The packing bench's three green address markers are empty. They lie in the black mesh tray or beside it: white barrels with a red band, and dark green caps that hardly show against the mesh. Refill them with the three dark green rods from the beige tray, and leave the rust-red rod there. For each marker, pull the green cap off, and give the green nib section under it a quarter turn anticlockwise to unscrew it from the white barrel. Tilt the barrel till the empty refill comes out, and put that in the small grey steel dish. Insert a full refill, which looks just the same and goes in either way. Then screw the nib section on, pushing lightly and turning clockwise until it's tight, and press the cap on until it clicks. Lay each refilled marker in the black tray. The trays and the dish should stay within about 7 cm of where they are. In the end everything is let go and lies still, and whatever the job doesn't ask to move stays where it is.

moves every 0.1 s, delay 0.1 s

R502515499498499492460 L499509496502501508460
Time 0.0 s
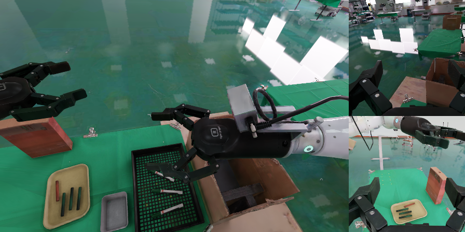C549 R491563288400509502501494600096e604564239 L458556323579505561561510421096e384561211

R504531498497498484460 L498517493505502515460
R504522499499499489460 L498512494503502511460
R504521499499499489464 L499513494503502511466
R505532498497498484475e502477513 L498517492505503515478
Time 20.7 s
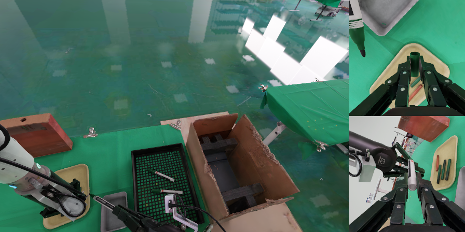C549 R465645274410509542524592531013e580597201 L427665278503600495449498414013e402537244

L493521479500504502490
L490526471499505503490
L495516484500504501490
L494516484499504501490
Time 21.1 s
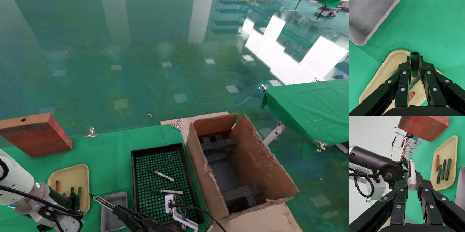C549 R465645274410509542524592531013e580597201 L424673270501600495444496417013e399541241

L492521480500504502490
L491526472499505503490
L494516483499504502490e496514492
L497520490e500517494
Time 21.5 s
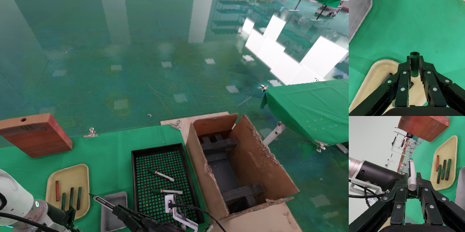C549 R465645274410509542524592531013e580597201 L421681262498600495440494421013e397545238

L496529491500502501490
L495535486500503502490
Re504498503 L499526493
Re504498504 L500518498
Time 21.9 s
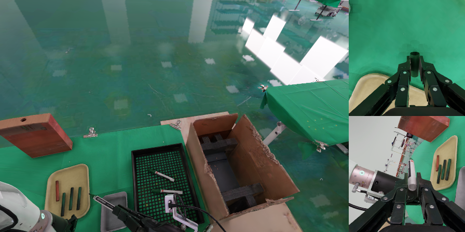C549 R465645274410509542523592531013e580597201 L420692258496600495437493422013e398553236

R501500502 L500510502
L501506499
L501503500500500500514
L501501500500500500514
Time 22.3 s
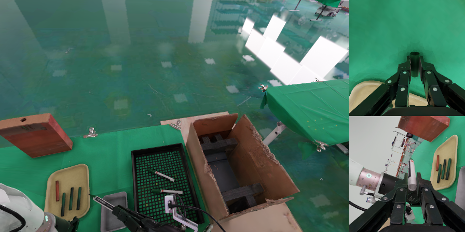C549 R465645274410509542524592531013e581597202 L420696258496600495437493422014e399556236

L500500500500500500511
hold
hold
hold
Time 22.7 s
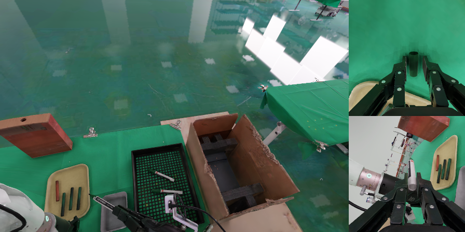C549 R465645274410509542524592531013e581597202 L420696258496600495437493422026e399555236

hold
L502486502500499499500
L503471505
L501464508
L500476504500499500500
